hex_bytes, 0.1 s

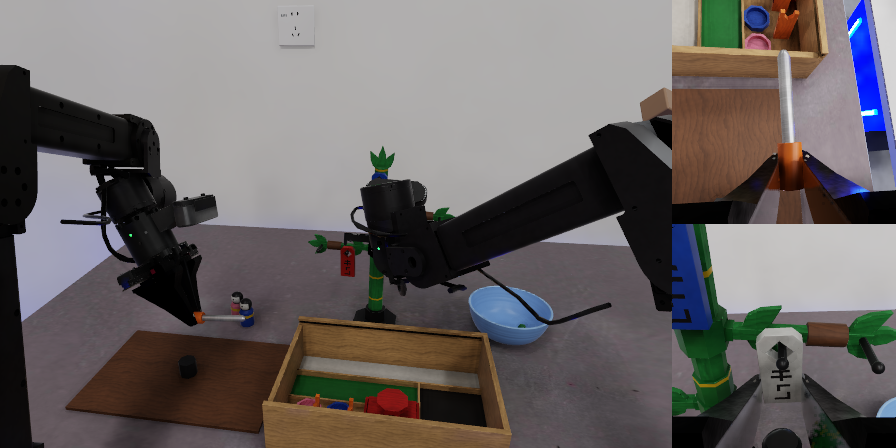R 112 291 670, 21 26 94, 98 -1 -22, 24. L -188 334 508, 47 84 -27, -16 -22 -96, 13. Camera 478, 0 38 93, 100 0 0

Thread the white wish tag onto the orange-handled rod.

7EF8008037FC7F67F0D87800800800800800800FFF
